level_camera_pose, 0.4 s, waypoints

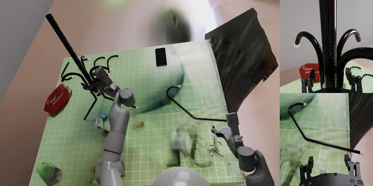R 215 1074 466, -14 56 82, 99 1 16, 70. L -430 850 686, -84 -1 54, 54 -1 84, 69. Camera 1206, -15 82 55, 98 18 0
R554768367486556582599501516070 L393712422416499554554499584069

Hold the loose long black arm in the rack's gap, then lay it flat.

R551771370482556581598501521036 L394713421416500554554499584070
